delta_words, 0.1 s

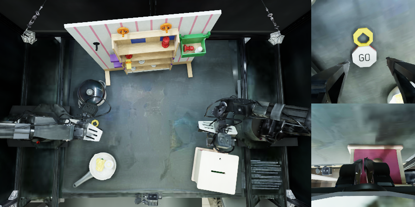R 241 789 -85, -12 65 -75, 99 1 -16, 0. L -274 819 -35, 2 100 1, 94 -1 -33, 58. Camera 855, 1 99 11, 100 -1 0

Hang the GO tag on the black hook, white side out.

R right 0 L left 6 down 12 near 4 tipleft 2 open 1
